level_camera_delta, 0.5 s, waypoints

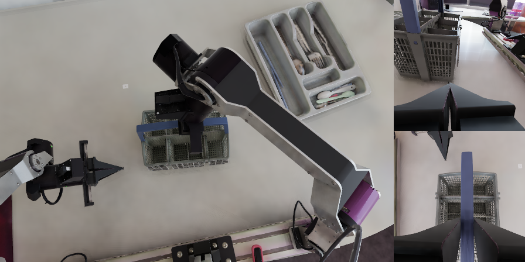R -32 540 160, -29 96 -3, -9 0 100, 16. L -208 679 74, 87 46 18, 21 -2 -98, 0. Camera 761, 0 97 26, 100 0 0

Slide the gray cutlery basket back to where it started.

R490504500501497502484 L500500500
